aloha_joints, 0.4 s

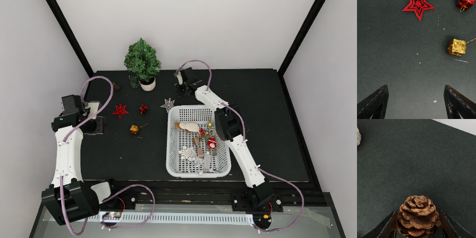R joints 28 155 137 -24 -1 -1, 605 27 44, 64 37 -67, 50 -87 0, 40. L joints 17 64 61 -58 9 15, 263 361 187, 49 0 -87, 0 -100 1, 55. Camera -182 -16 941, 54 4 -84, 2 -100 -4
[0.303, 1.121, 1.064, -1.019, 0.151, 0.265, 0.59, 0.492, 2.710, 2.388, -0.424, -0.016, -0.014, 0.43]

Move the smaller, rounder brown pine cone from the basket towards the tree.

[0.303, 1.121, 1.064, -1.019, 0.151, 0.265, 0.59, 0.484, 2.762, 2.425, -0.335, -0.012, -0.019, 0.38]
